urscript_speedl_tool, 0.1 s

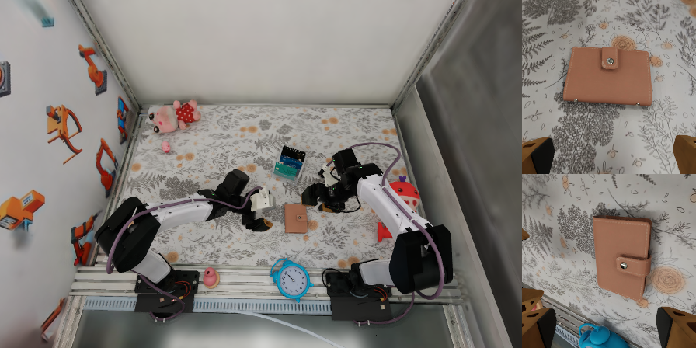R 159 831 342, -53 85 0, 85 53 -4, 67. L 14 865 330, 78 63 1, 4 -5 -100, 76. Camera 946, -1 87 48, 100 1 0

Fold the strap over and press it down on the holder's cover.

speedl(in_tool([0.007, 0.006, -0.027, -0.05, 0.02, 0.01]), a=5) # right
rq_move(68) # right
speedl(in_tool([-0.002, 0.000, -0.037, 0.01, -0.05, 0.03]), a=5) # left
rq_move(44) # left
